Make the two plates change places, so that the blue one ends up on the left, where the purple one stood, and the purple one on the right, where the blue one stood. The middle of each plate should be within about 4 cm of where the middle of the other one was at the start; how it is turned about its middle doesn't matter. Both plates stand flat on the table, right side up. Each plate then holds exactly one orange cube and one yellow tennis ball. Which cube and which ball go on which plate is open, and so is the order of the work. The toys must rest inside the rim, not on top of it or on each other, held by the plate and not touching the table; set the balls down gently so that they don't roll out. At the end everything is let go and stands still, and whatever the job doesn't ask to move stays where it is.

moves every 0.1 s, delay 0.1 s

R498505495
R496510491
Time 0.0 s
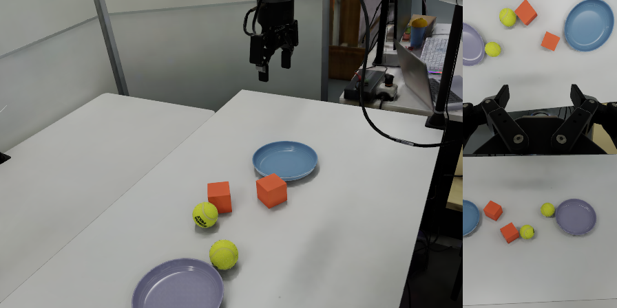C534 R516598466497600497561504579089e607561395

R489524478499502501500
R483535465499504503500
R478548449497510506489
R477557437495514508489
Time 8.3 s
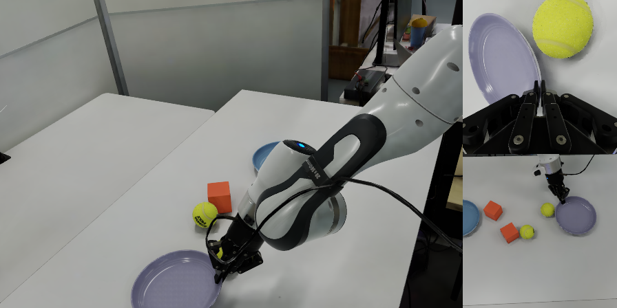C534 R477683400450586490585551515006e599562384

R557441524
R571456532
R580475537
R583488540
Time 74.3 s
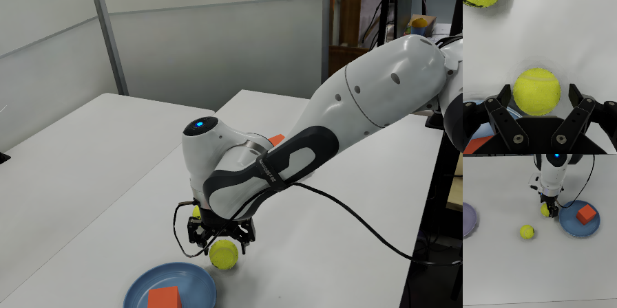C534 R481687422505600502600496491085e581570382

R496506495497501504460
R495502495497501504460
R495501495497500504460
R495502495497500504460
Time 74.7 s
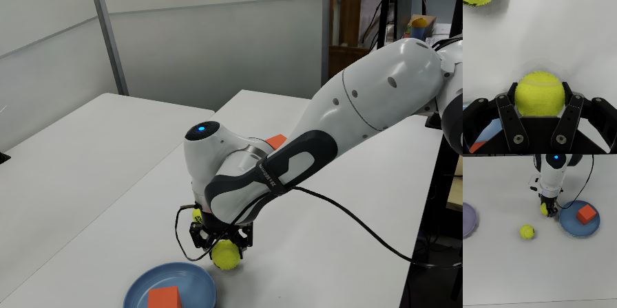C534 R482689422505600502600496491067e580571382

R495502495497500503460
R495502495497501503490
R495502495497501503490
R495502495497501503490
R495502495497501503490
R495502495497501503490
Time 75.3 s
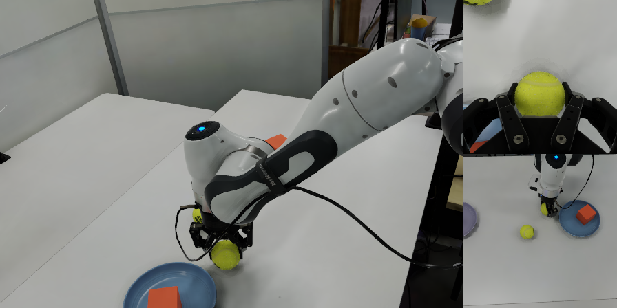C534 R482689422504600502600496491067e580571382

R496502496498500503490
R497502498
R499502498
R500502499
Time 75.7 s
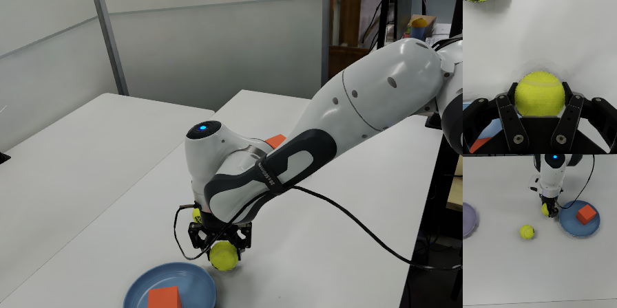C534 R480689421502600500600498491067e580571382

R500502499
R500502499
R500502499
R500502499
R500502499
R501495499
R501488499
R495471495
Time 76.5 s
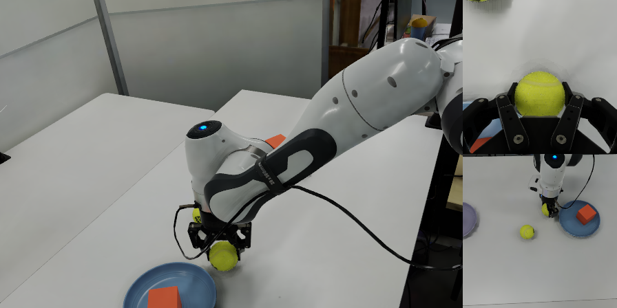C534 R480689421502600500600498491067e580571382

R489454492500501500490
R470449482500503500490
R453451474500506499490
R437470466501508498490
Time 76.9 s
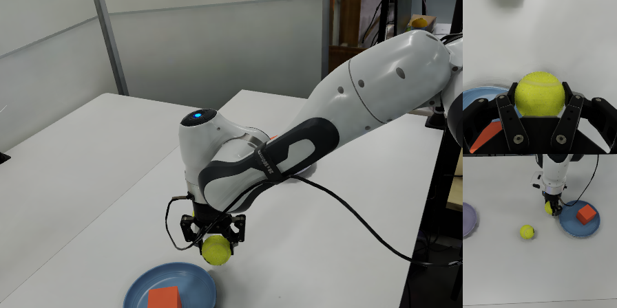C534 R475680418500600498600500491067e581570381

R426489462502509497490
R432513469502508497490
R440529476503507496490
R459535488503505496490
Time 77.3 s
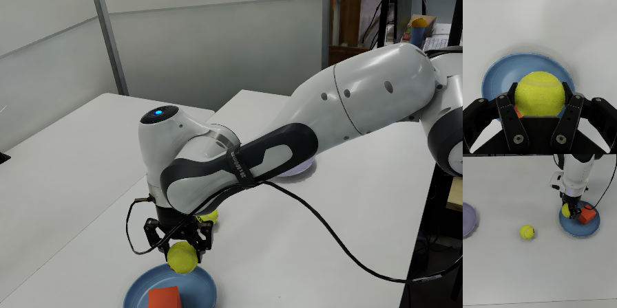C534 R458675406498600497599501486067e573576379

R474533496502504497490
R485523500502504497490
R490514502502504499490
R492507503502504500490
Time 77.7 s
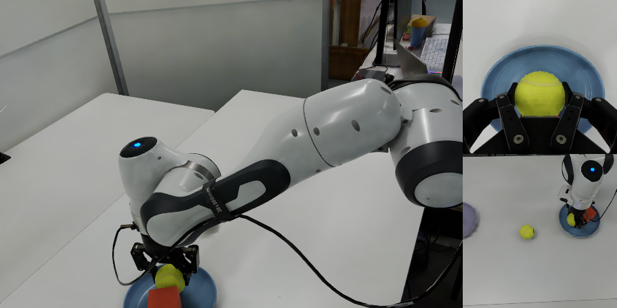C534 R452687403502600498599498485067e564585378

R493504503501503500490
R495502502501503500490
R496503502501503500490
R496503502502503500490
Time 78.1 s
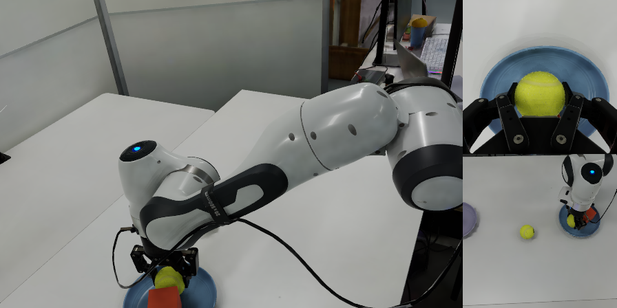C534 R452688403501600498599498485067e563586378

R496503502502503500490
R496503502502503500490
R496503502502503500490
R496503502501503500490
R497503502
R497503502
R497503502
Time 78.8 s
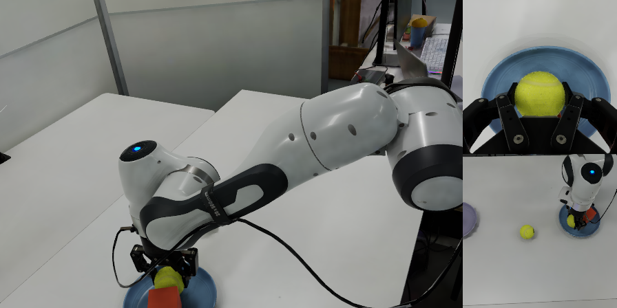C534 R451688403501600498599499483067e563586378

R497503502501501499518
R497503502501501499518
R497503502501501499518
R497503502501501499513
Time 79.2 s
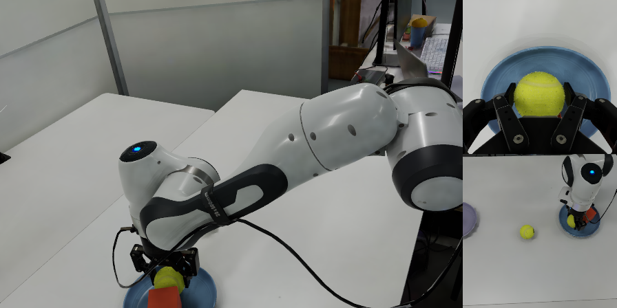C534 R451689403501600498599498483078e563587378

R496499501
R497497501
R498496501
R500496501
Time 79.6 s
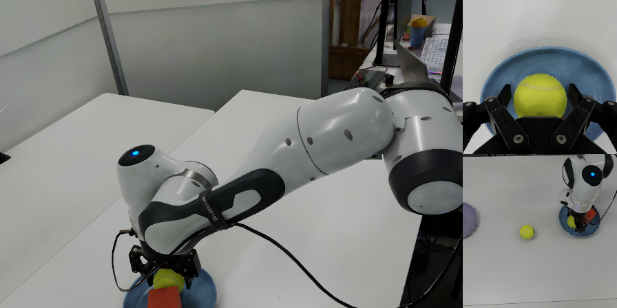C534 R451690403501600499598498483084e562588377

R500496501
R501496501
R501496501
R501489501
R501481501
R503465506
R507451511
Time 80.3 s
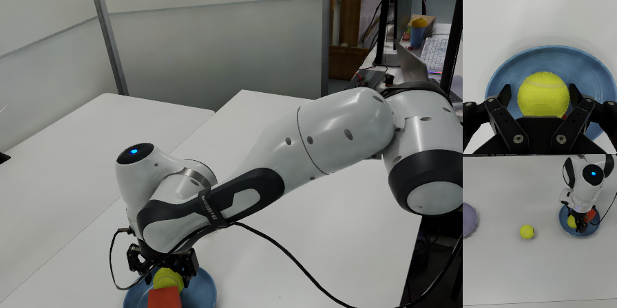C534 R449688403500600499598499483084e562588378

R518448534
R527449555
R536463576
R541475588501498498500
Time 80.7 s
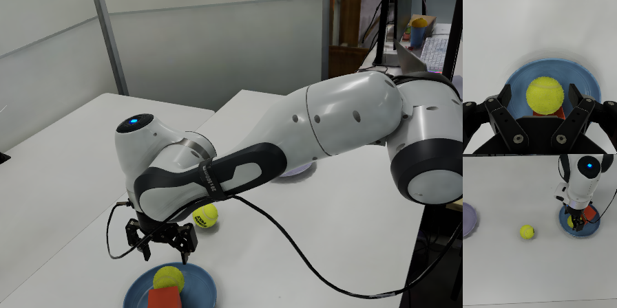C534 R451676413500600499598500480084e564585381

R543487590501497498500
R544495586500497497500
R539499571500496497500
R534501558499496498500
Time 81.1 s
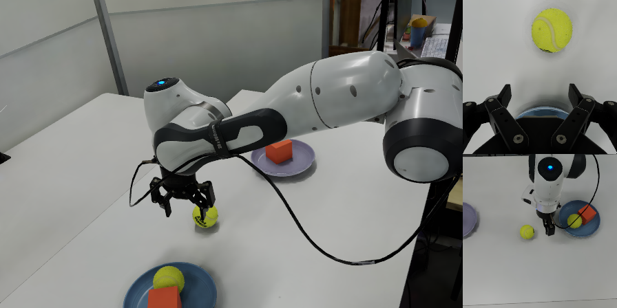C534 R460673442500600500598500479084e567583390

R524504537499496498500
R517506522499496498500
R510505508499496498500
R505502500499497499500
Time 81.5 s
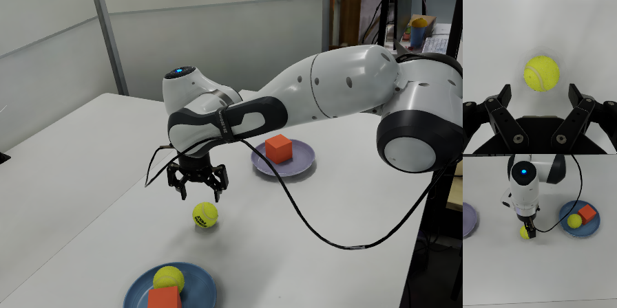C534 R466674456501600500598499479084e568584395

R504499498499497499500
R503497498499497500500
R503496498499497500500
R503496498499497500500
R503496498499497500500
R503496498499497500500
R503496498499497500500
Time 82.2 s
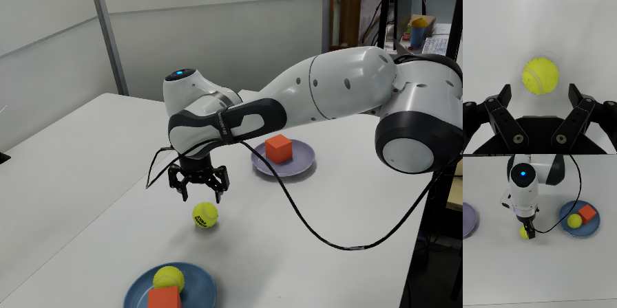C534 R467675457501600500598499479084e567584395

R503496499
R504496499
R503497498
R503497497
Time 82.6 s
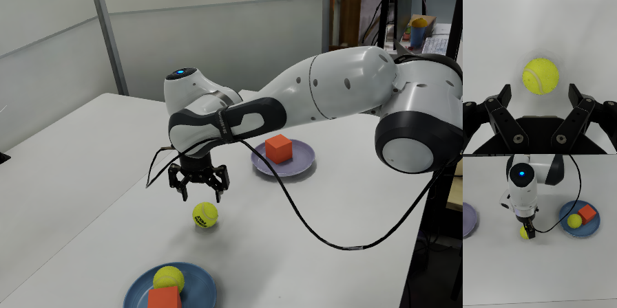C534 R467675457501600499598499482084e567584395

R503497497
R503497497
R503497497
R503497497
R503497497
R503497498
R503498498
R503499499
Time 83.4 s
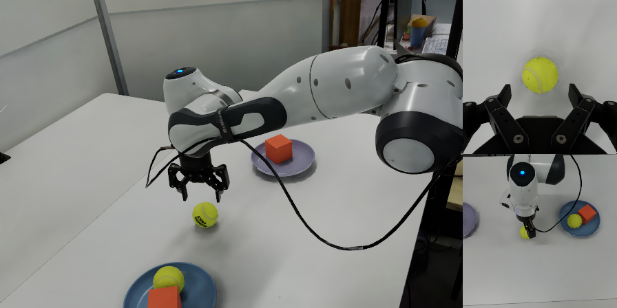C534 R467674456501600499598499482084e567584395

R502500499
R502501499
R502501499
R502501499
R500506500
R499512501
R499525502
R498537502
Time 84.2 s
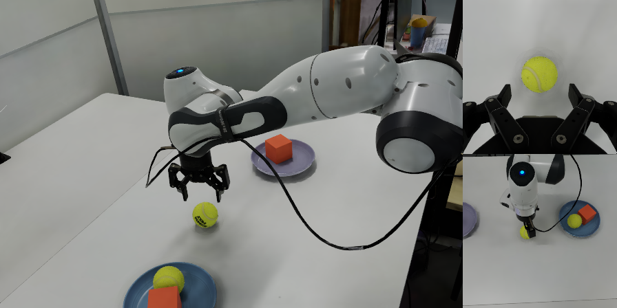C534 R467675456501600499598498482084e567584395

R496542503
R495542504
R496534502
R498526500
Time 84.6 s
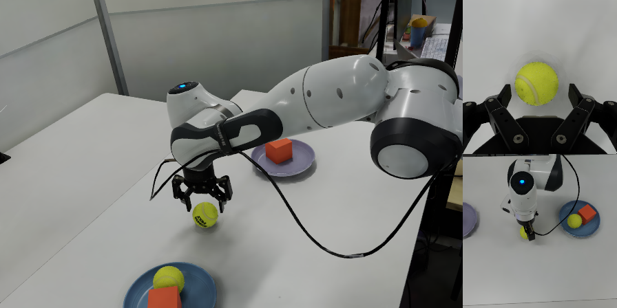C534 R468685456503600498598497482084e565586395

R497516500501500502460
R497509499501500502460
R496506500501500502460
R496505500501500502460
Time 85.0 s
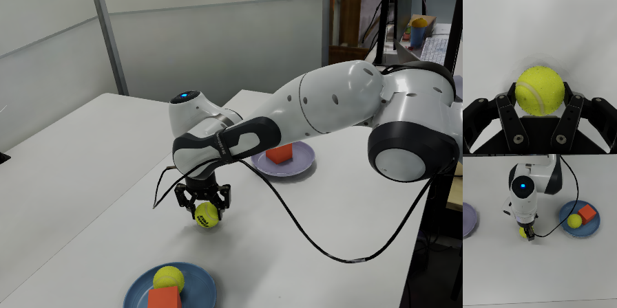C534 R469689456503600499598497482067e564587395

R496505500501500501460
R496505500501500501460
R496505500
R496505500
R496505501
R497505501
